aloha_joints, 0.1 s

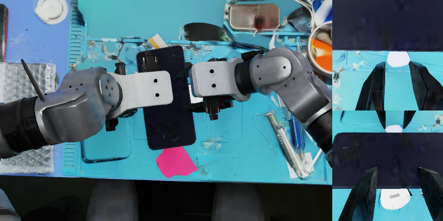R joints -36 -36 46 17 16 -2 59, 224 -13 23, -11 81 -57, 99 13 0, 44. L joints -56 46 -63 -26 -27 78 -33, 212 69 18, 3 -21 -98, -99 -14 0, 25. Camera 146 1 715, 7 2 -100, 0 -100 -2
[-0.975, 0.798, -1.104, -0.452, -0.469, 1.367, -0.577, 0.31, -0.633, -0.631, 0.798, 0.298, 0.274, -0.038, 1.024, 0.53]

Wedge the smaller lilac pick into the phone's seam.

[-0.985, 0.800, -1.094, -0.470, -0.481, 1.394, -0.582, 0.16, -0.629, -0.630, 0.803, 0.299, 0.274, -0.027, 1.023, 0.55]
